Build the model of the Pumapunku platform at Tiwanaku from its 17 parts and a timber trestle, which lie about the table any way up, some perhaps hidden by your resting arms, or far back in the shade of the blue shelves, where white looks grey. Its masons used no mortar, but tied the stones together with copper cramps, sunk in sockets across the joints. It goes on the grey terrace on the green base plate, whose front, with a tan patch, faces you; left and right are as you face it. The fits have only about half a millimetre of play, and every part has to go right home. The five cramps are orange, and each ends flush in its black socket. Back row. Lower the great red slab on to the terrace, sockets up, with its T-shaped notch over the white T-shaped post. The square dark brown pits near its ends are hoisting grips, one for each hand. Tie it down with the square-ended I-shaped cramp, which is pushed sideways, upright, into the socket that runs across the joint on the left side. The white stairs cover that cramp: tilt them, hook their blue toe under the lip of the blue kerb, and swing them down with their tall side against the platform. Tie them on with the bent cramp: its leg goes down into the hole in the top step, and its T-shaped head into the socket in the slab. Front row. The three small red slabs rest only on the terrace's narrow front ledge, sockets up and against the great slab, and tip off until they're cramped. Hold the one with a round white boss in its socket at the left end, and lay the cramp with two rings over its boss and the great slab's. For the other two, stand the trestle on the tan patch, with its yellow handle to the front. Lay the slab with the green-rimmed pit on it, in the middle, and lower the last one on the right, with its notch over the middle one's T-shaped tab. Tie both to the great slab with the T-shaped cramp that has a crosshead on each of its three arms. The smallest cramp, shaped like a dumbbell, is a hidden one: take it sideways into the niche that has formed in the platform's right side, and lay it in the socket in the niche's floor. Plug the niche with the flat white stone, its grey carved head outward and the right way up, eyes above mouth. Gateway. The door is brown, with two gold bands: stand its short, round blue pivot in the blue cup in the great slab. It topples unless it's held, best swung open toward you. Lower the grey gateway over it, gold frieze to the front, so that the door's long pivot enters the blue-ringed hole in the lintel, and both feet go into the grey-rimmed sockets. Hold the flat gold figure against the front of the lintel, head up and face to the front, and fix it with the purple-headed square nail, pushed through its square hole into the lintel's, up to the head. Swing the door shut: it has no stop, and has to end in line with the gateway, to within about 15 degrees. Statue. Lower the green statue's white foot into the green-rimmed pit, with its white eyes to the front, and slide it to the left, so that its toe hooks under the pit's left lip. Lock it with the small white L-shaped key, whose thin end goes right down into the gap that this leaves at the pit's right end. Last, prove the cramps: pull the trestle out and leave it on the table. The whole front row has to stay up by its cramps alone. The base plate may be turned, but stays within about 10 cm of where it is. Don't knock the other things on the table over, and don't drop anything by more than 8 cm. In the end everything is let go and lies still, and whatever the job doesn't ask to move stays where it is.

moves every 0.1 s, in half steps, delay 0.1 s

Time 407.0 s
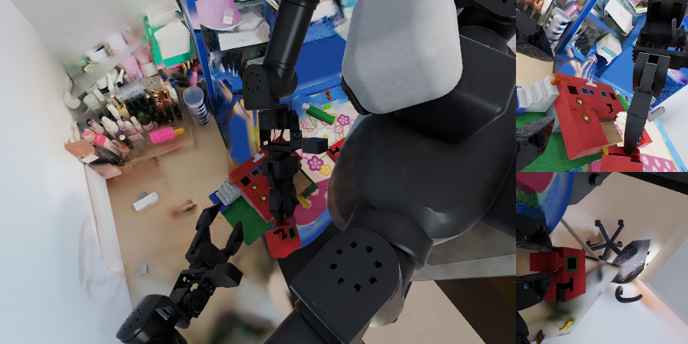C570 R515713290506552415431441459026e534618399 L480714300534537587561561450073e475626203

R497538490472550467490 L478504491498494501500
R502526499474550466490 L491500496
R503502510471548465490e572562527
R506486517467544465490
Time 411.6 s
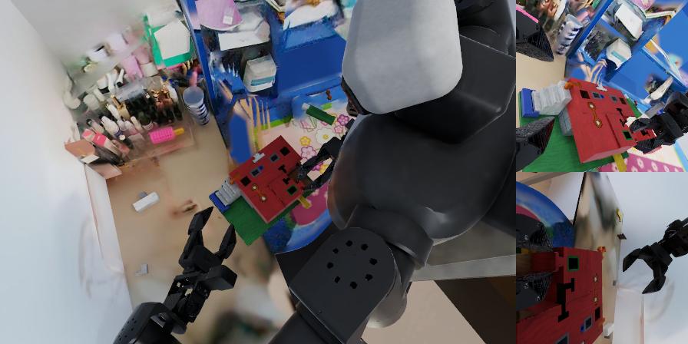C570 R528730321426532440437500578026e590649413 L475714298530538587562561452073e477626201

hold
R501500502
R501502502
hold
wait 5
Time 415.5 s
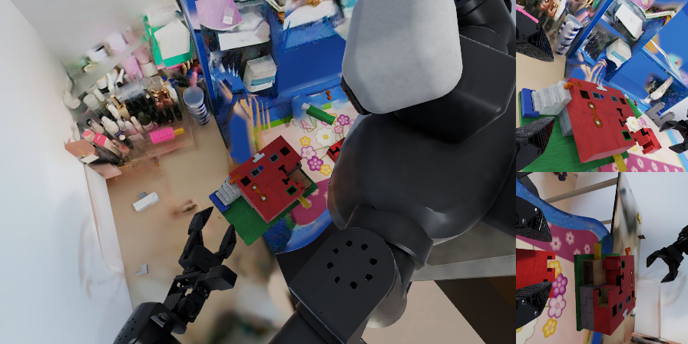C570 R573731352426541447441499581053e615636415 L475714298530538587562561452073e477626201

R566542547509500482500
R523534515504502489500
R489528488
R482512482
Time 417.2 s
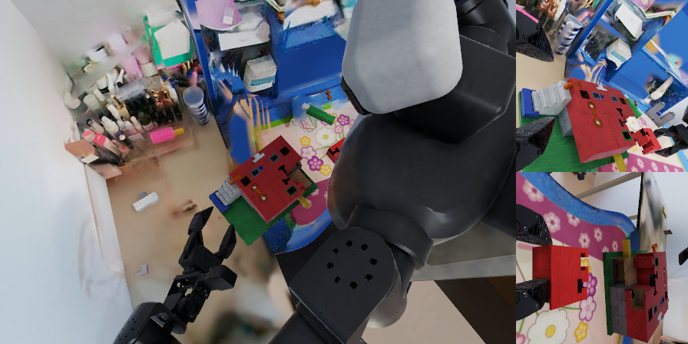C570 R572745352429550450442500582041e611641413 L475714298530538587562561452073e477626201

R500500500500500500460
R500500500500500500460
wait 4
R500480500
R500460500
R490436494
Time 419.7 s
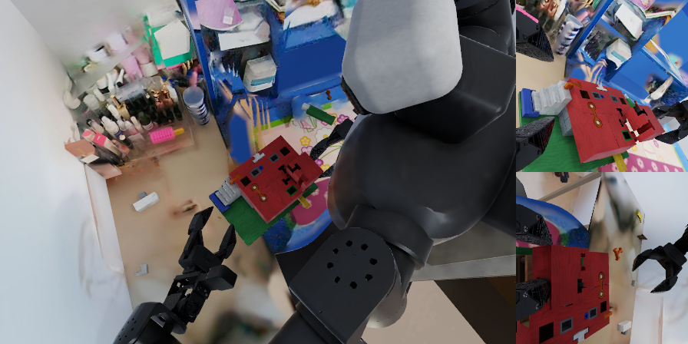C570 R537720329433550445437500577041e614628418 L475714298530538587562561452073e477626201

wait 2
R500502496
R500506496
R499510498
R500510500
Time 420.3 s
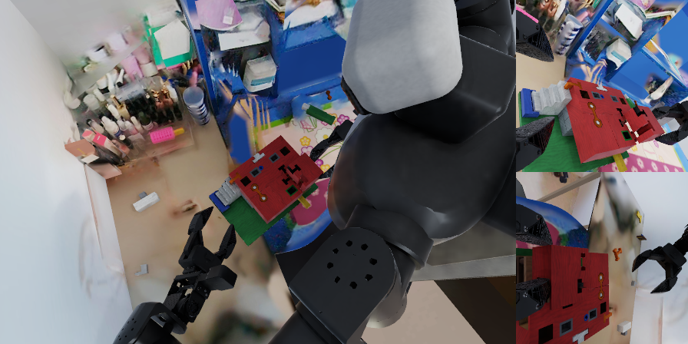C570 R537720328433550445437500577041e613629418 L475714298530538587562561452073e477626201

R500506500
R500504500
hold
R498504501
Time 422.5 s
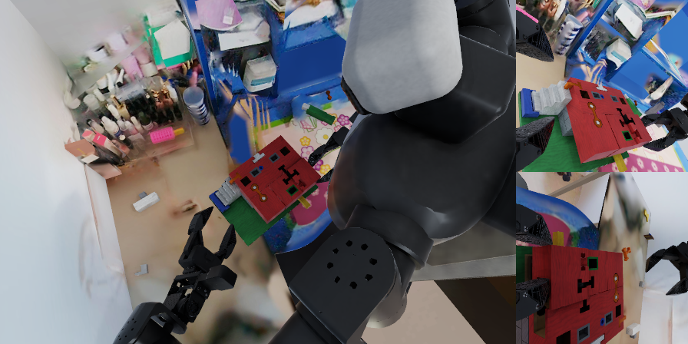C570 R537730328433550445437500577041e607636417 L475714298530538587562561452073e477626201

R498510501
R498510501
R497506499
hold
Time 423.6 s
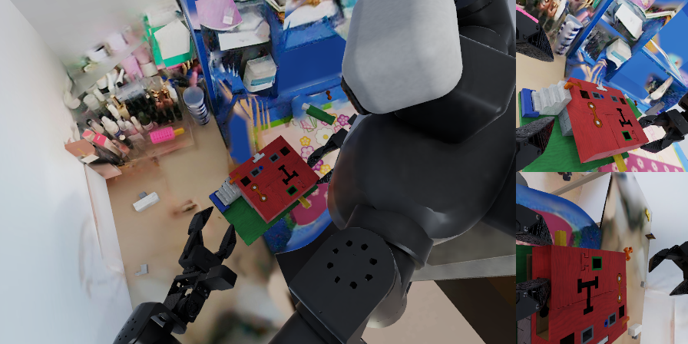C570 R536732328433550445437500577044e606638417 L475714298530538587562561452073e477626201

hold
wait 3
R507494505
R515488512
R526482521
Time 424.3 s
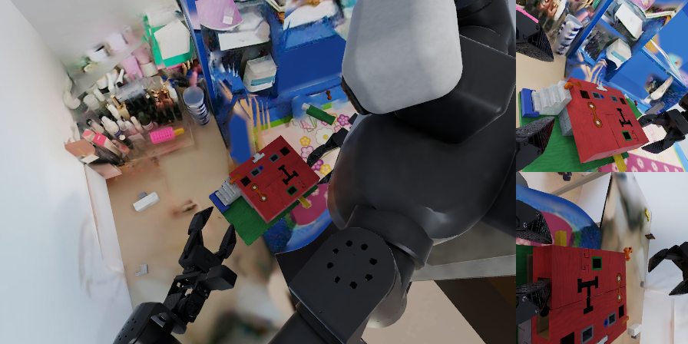C570 R537732329433550445437500577047e607637417 L475714298530538587562561452073e477626201

R528478524
R524482521
R518484518
R509492509
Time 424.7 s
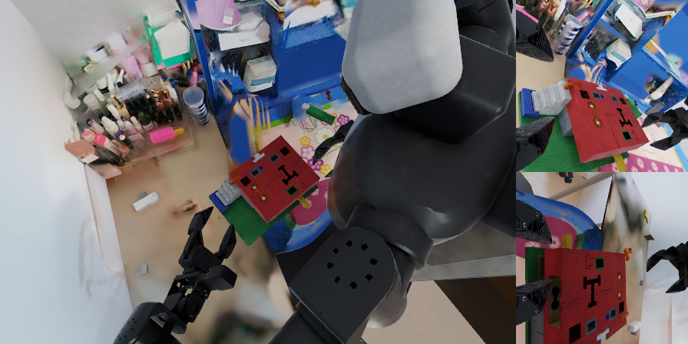C570 R542728333433550445437500577047e612632417 L475714298530538587562561452073e477626201

R504496503
R500498500
hold
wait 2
L499506494500490496487
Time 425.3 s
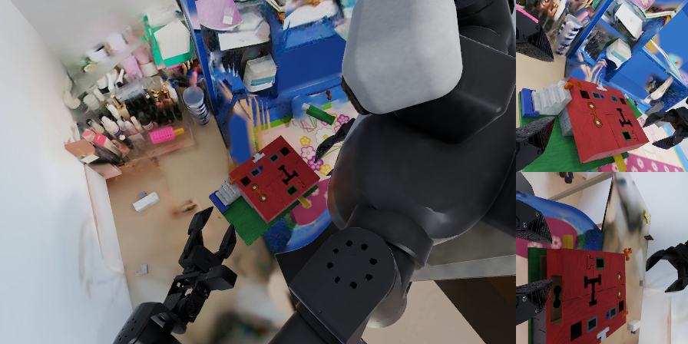C570 R543727334433550445437500577047e614630417 L475714298530538587562561452073e477626201

L499510485499480489487
L503520467497466481491
L503524456499456476500
L510530448497452472500
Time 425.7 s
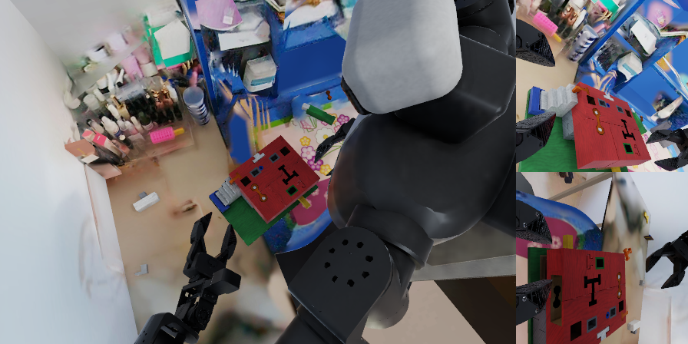C570 R543727334433550445437500577047e614630417 L474716294516535592576555466061e480625198

L510532448495448473500
L512530449497448472500
L513528451496450470500
L511528452495450471500
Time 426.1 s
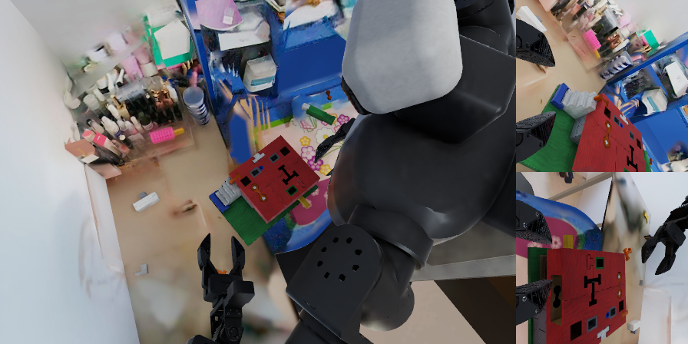C570 R543727334433550445437500577047e614630417 L473721284487536592592538498061e486625193

L511524452495448473500
L516526452497448472500
L516526452496448470500
L519524457495448471500
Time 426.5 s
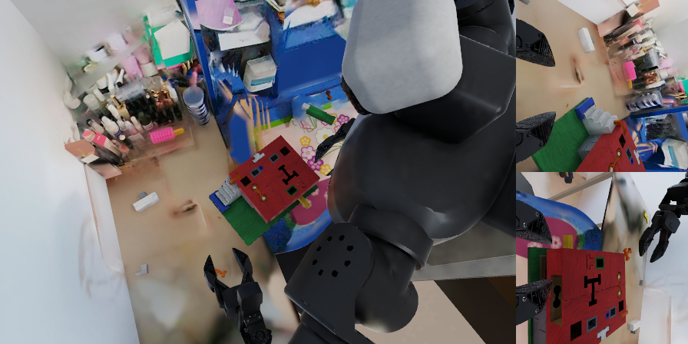C570 R543727334433550445437500577047e614630417 L473726274459544580591521535061e489625191

L520522459495448473500
L520524459495450473500
L519522461495450473500
L516518465496448475500
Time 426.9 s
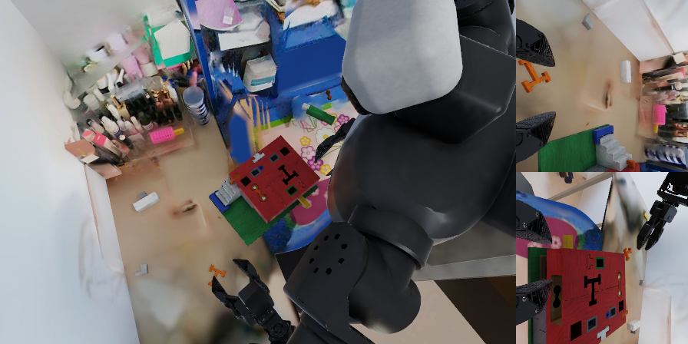C570 R543727334433550445437500577047e614630417 L474731263440556557573508568061e490626190

L514518466496448475500e509516500
L511522472495456478500e509516500
L502524477495460482500
L490526498499478489500
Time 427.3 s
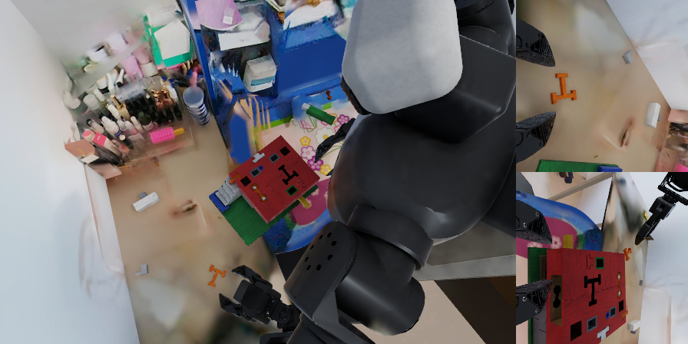C570 R543727334433550445437500577047e614630417 L476736254434569531544502590061e490629191

L481526516503496496500
L481514512
L492502506
L498500505
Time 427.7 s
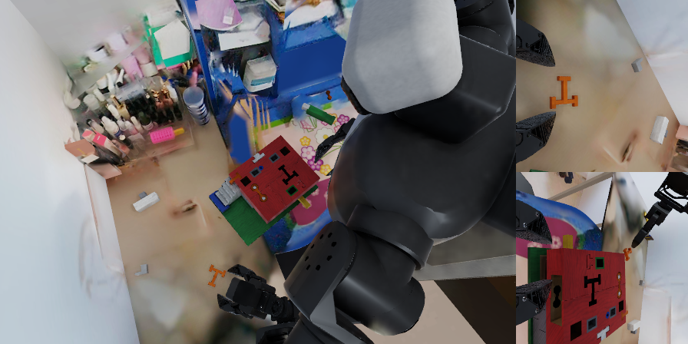C570 R543727334433550445437500577047e614630417 L473740255435571527539500592061e490632193

L500500504
L500500504
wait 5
L485514505
L472530512
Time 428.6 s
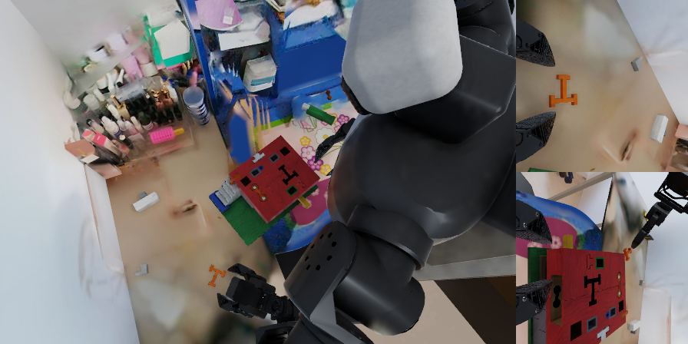C570 R543727334433550445437500577047e614630417 L473741256435571527539500592061e489633193

L468532516
L471530514
L476524510
L484518508
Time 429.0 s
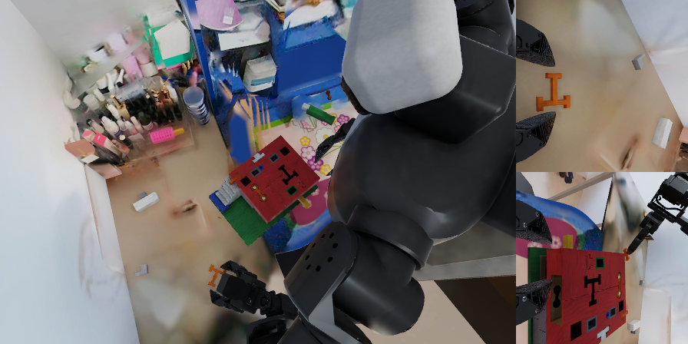C570 R543727334433550445437500577047e614630417 L467747258435571527539500592061e488637196

L493510504500500500460
L498504501500500500460
L500502500500500500460
L502502499500500500460
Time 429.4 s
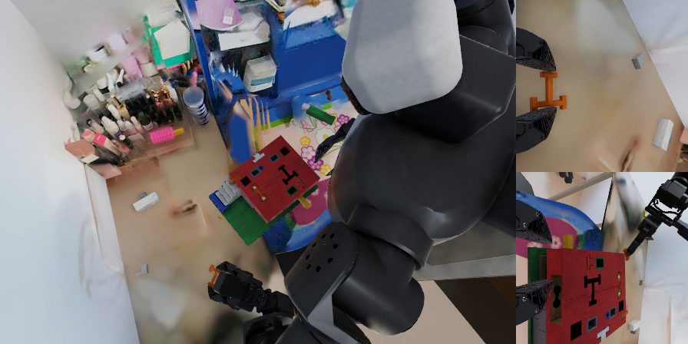C570 R543727334433550445437500577047e614630417 L465748259435571528539500592048e487638197

L502502499500500500460
L502502499499500498460
hold
hold
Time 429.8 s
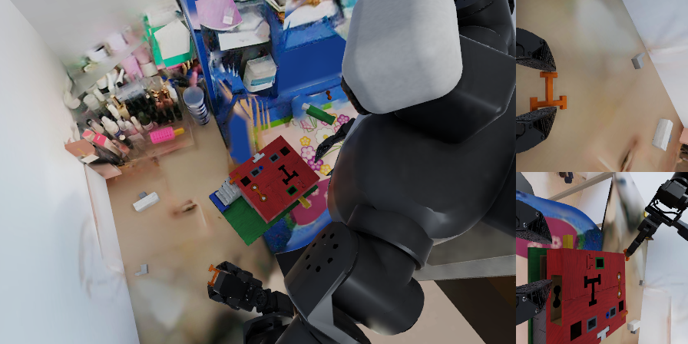C570 R543727334433550445437500577047e614630417 L465748259435571528539500592048e487638197

hold
hold
L502478499
L502456499
L506440521503516501490
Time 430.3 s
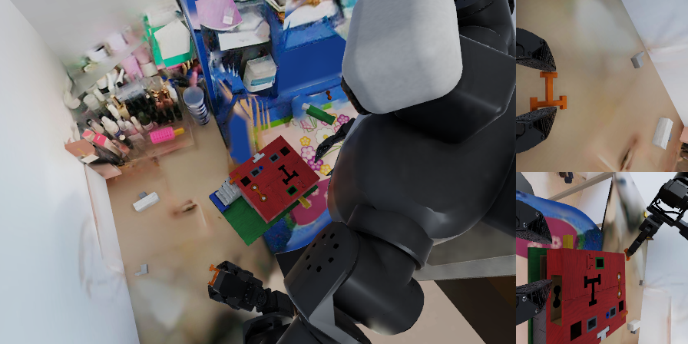C570 R543727334433550445437500577047e614630417 L465746259435571528539500592048e488635196

L515438544507532501490
L524448562510544502490
L531460570510554502490
L532462578509558500490
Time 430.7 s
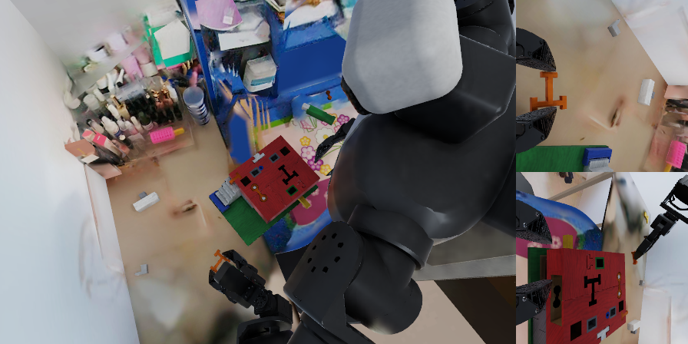C570 R543727334433550445437500577047e614630417 L471735270446569548563495577048e489625190

L527456580510556502490
L526448583510556502490
L529448580510556502490
L530446581509556504490
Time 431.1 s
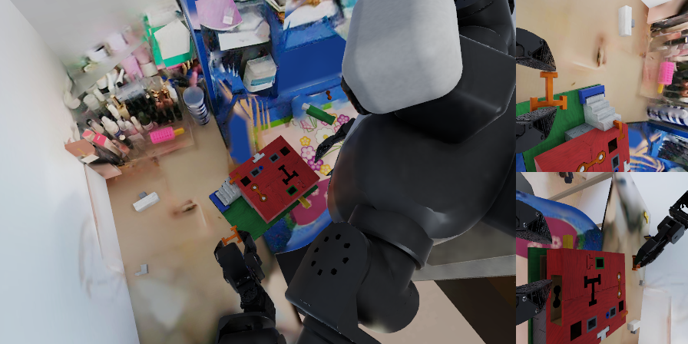C570 R543727334433550445437500577047e614630417 L479727287474565571590490542048e490619188

L536452580506558504490
L547456584504560504490
L552462586504560507490
L559472587504560507490
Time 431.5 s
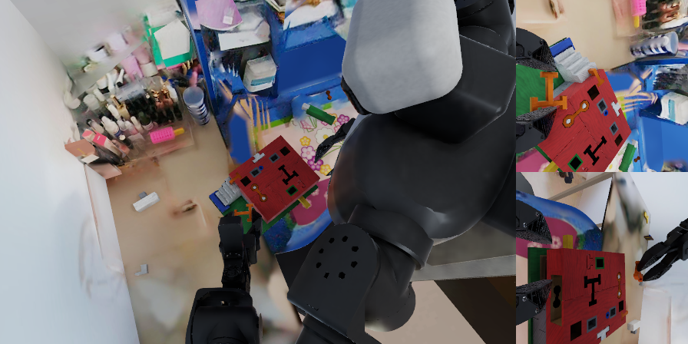C570 R543727334433550445437500577047e614630417 L490720303506563577600491500048e487619191

L559480582502560508490
L566488577499560507490
L566492574498560510490e456566573
L573490573497558513490e461570582
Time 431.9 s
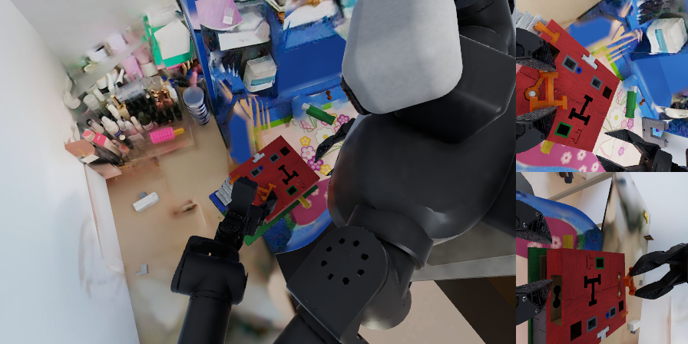C570 R543727334433550445437500577047e614630417 L504717318537566566590495456048e477627203

L575484574498556510490
L570496559500548509490
L552512545500536509490
L531532518497520504490
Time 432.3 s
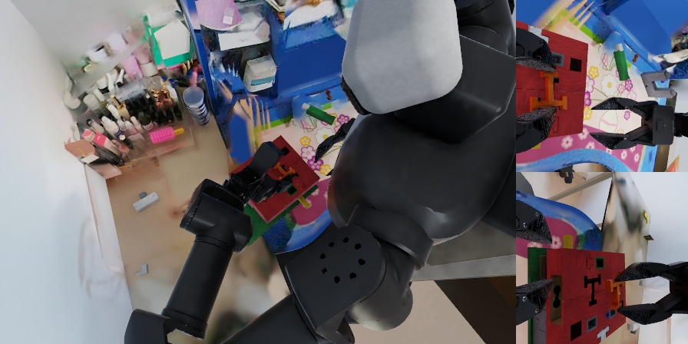C570 R543727334433550445437500577047e614630417 L517717330553570548568500426048e469639220

L511538508501506502490
L503528496
L506510495
hold
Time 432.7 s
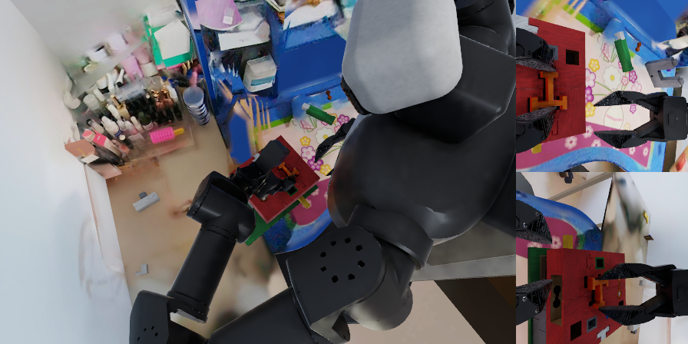C570 R543727334433550445437500577047e614630417 L520722332554571545563500423048e469642225

hold
L501502497501500497490
L502504495
L499510494
L501510497
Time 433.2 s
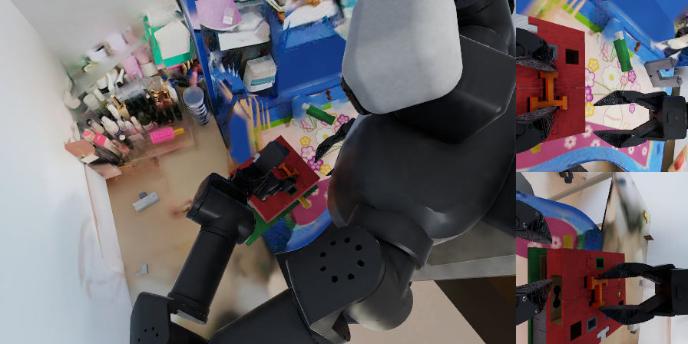C570 R543727334433550445437500577047e614630417 L520723331555570545564500423048e469642225

L500508500
L502504499
L503502501
L503502501
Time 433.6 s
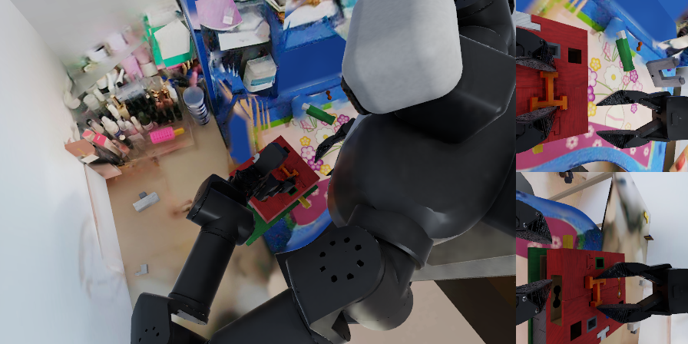C570 R543727334433550445437500577047e614630417 L520724331555571545564500423048e469643225

L503502501
L502504499
L502506499
L500506500
L500508500
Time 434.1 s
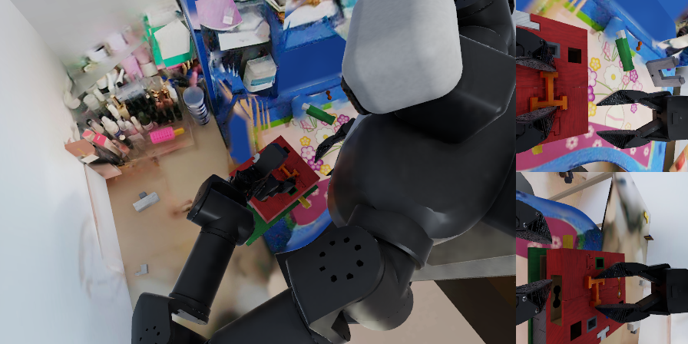C570 R543727334433550445437500577047e614630417 L520725331555570545563500423048e469643225

L502508499
L501506497
hold
hold
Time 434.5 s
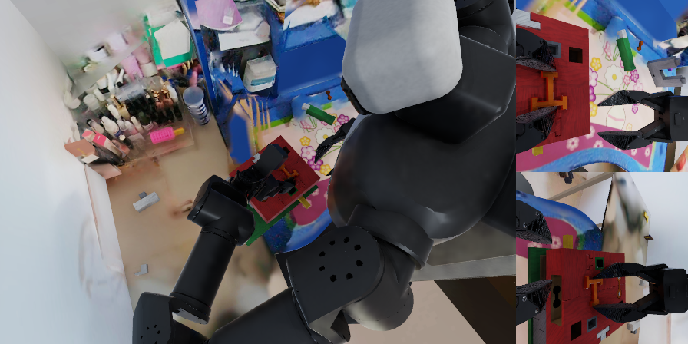C570 R543727334433550445437500577047e614630417 L520726331555570545563500423048e469644225

hold
L500502500499500498514
L500502500499500498507
L500500500500500500505
L502500499
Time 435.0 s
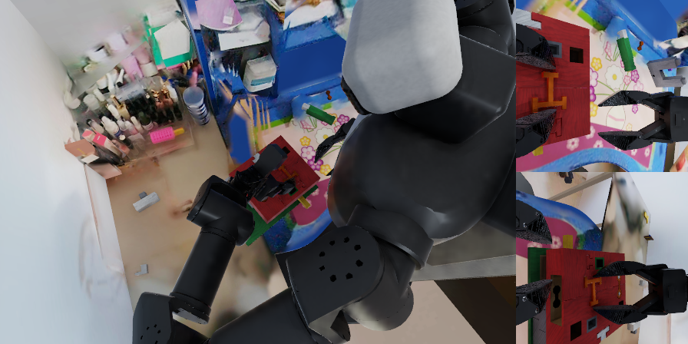C570 R543727334433550445437500577047e614630417 L520726331555570545564500423054e469644225

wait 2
L500492500
L500484500
L498480501
L495480503
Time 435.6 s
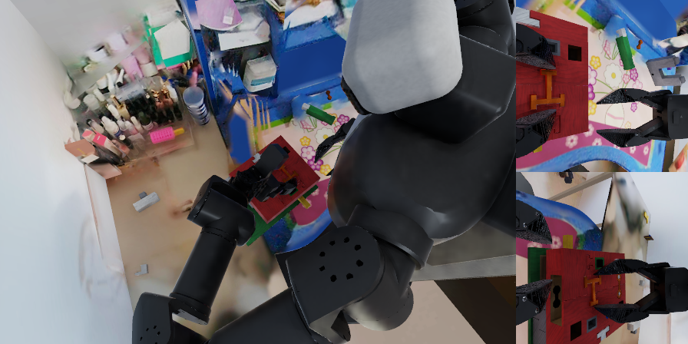C570 R543727334433550445437500577047e614630417 L521725331555570545563499423054e469643225

L495488503
L497494504
L496496502500500500460
L497496504500500500460
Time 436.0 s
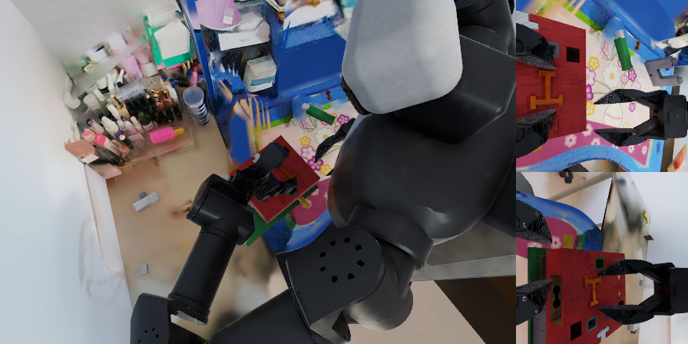C570 R543727334433550445437500577047e614630417 L520723331555570545563499423050e469642225

L497496504500500500460
L497496504502500499474
L499498503502500499486
hold
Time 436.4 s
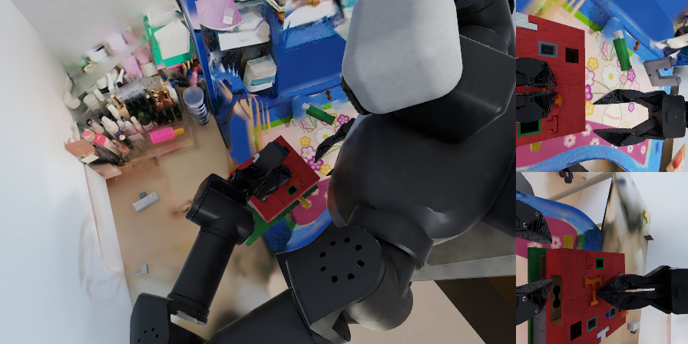C570 R543727334433550445437500577047e614630417 L520723331556570545563500423001e469642225

hold
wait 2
L501504493
L504508487
L505512488
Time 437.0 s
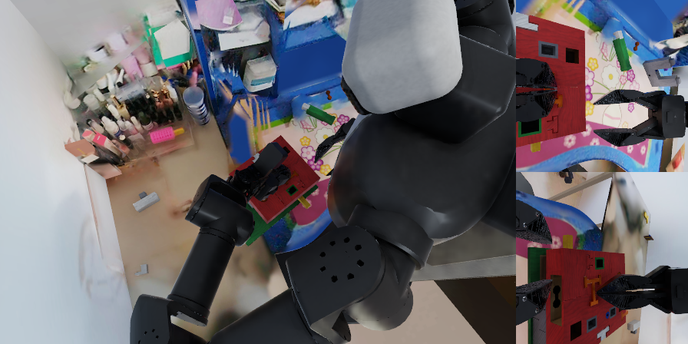C570 R543727334433550445437500577047e614630417 L520723331555570545563500423000e469642224

L504512496
L502510499
L502510499
L504506500
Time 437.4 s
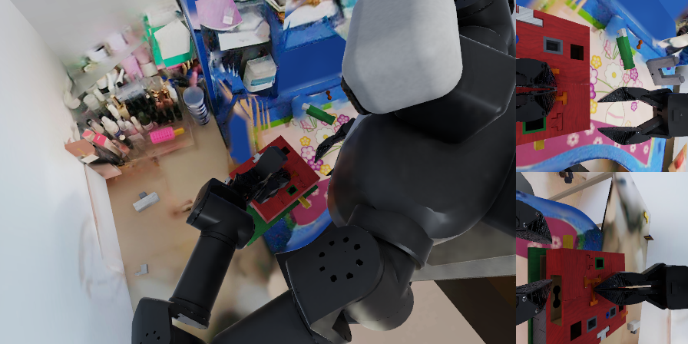C570 R543727334433550445437500577047e614630417 L520725330555570545564500423000e470643224

L504504500
hold
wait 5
L496492496
L492482493
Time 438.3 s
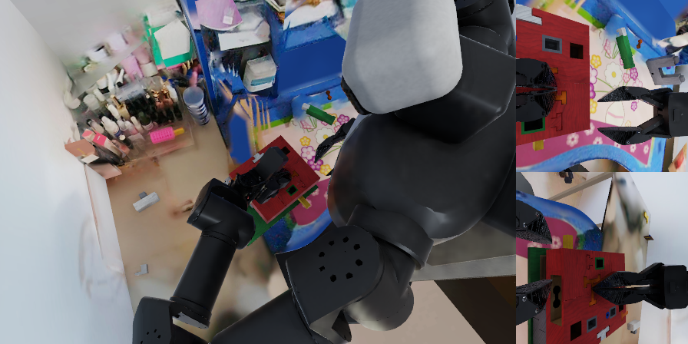C570 R543727334433550445437500577047e614630417 L521725330556570545563500423000e470643223

L479470486
L470460480
L469464482
L476470488
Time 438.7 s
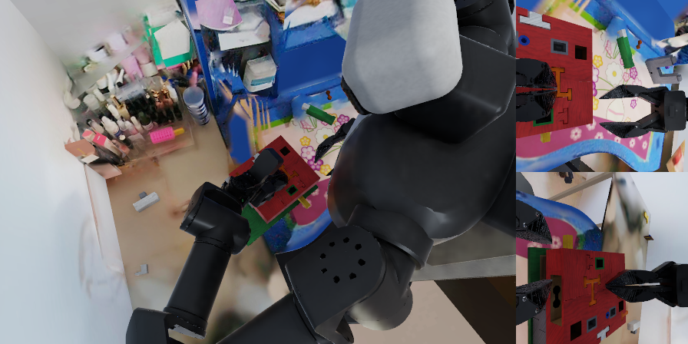C570 R543727334433550445437500577047e614630417 L517720326556570545563499423000e470639220

L487480496
L494490501
L498494501
L498494501
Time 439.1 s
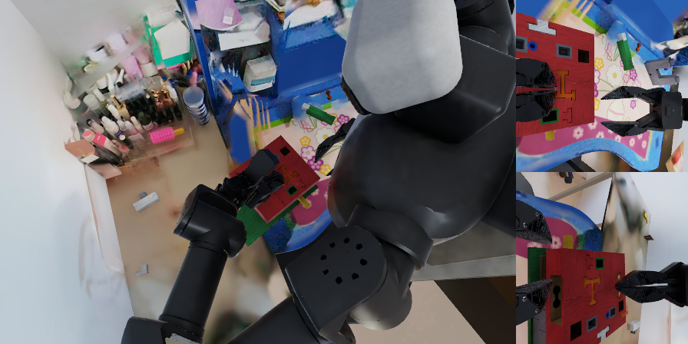C570 R543727334433550445437500577047e614630417 L515718325556570545564499423000e470637217

L498494501
L498494501
L498496501
L501498502
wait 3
R506504521509492500477
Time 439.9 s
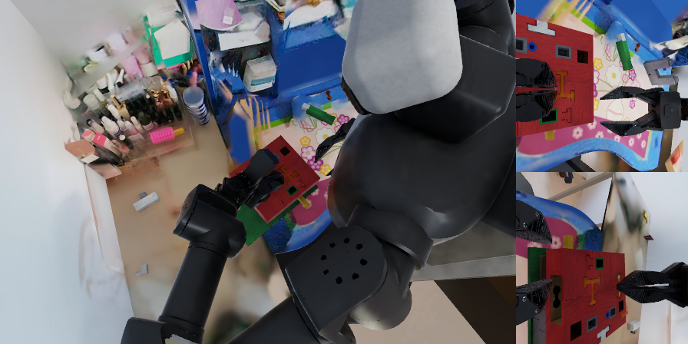C570 R543727334433550445437500577047e614629417 L515717325556570545563500423000e470636217

R514510542519486497477
R516514572530478494483
R518512585538472492494
R508512601544470494500
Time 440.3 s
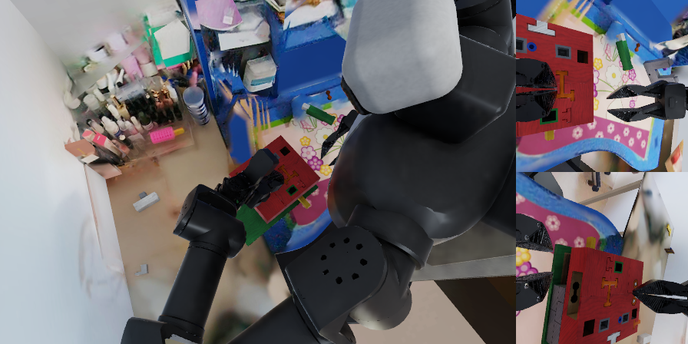C570 R548731343444562445426492566026e620622417 L515717325556570545563500423000e470636217

R507512599543466492500
R504512601545466491500
R505512598544468489500
R508508597546468488500
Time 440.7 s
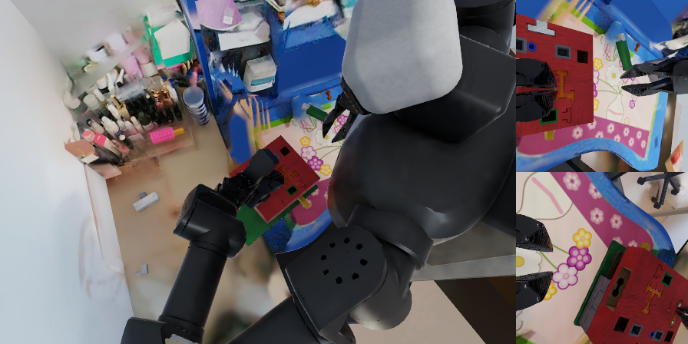C570 R553735364463583457410481540025e627614415 L515717325556570545563500423000e470637217

R511506597547468487500
R513496592545468486500
R515488589544468485500
R514482589546468484500
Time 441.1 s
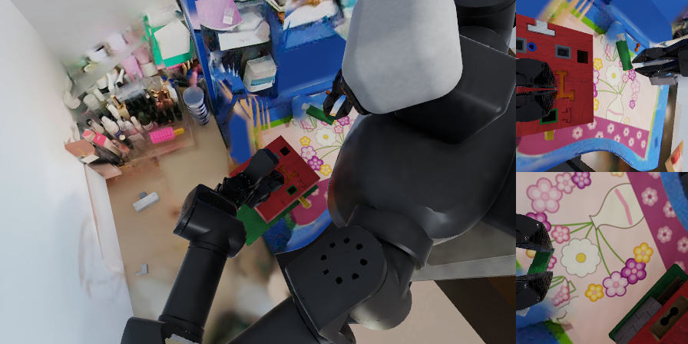C570 R557736385482597481402484510025e628612414 L515717325556570545563500423000e470637217

R512476586546468484500
R510484578539474485500
R510494569534478487500
R506518539519488493500
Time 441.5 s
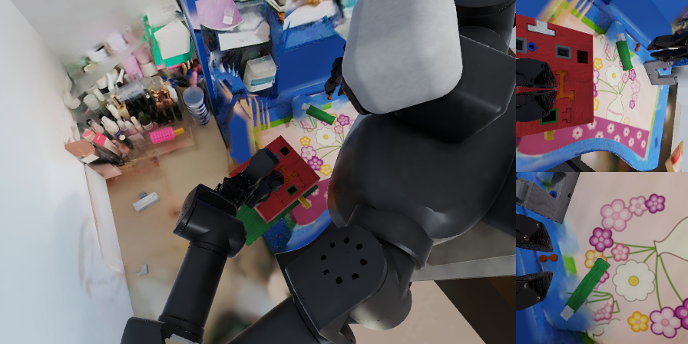C570 R560733403495599511401497485025e627613415 L515717325556570545563500423000e470637217

R502538513
R503528501
R504510500
hold
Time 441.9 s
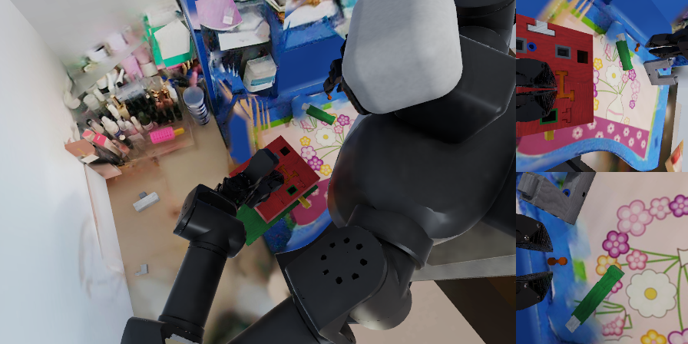C570 R561737407496599516402499482025e623615416 L515717325556570545563500423000e470637217

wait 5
R499520503
R500542504
R501548506
R503544505
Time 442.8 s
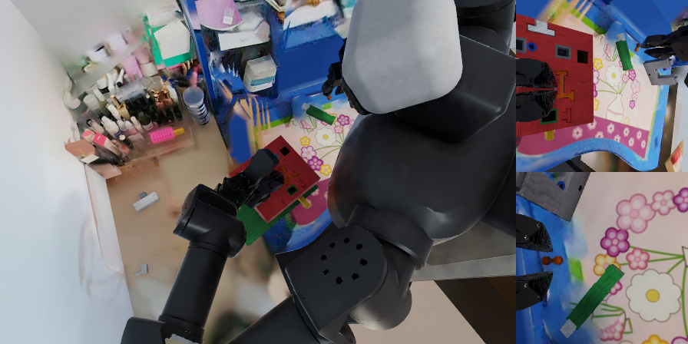C570 R560742408496599516402499482025e621617417 L515717325556570545563500423000e470637217

R501534506
R503526505
R502512504499498498474
R501504502499498498474
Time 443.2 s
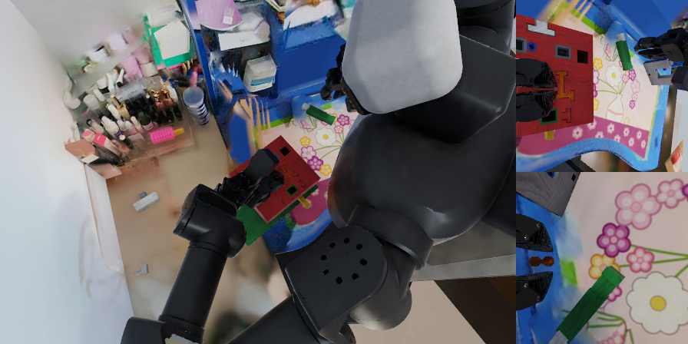C570 R560749408497599516402500482021e617621419 L515717325556570545563500423000e470637217

R499498503500500500484
R497498504501500502487
R497498504501500502487
R499498503500502500487
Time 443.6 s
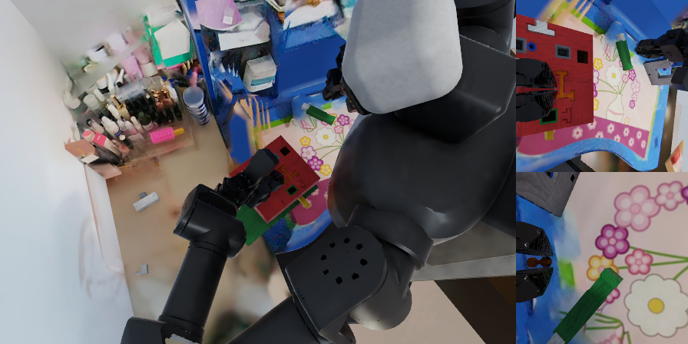C570 R561749408497599515402500481013e616621419 L515717325556570545563500423000e470637217

hold
hold
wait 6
R500478500
R500454500
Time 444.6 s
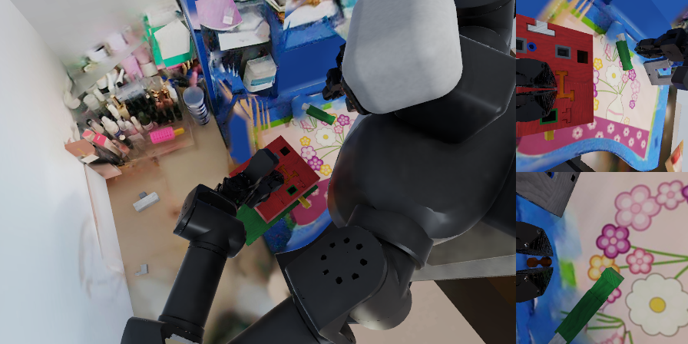C570 R561748408497599515402500482013e617620418 L515717325556570545563500423000e470637217

R512452467487512497490
R528460435473526491490
R537478405465530488490
R537494396463532489490
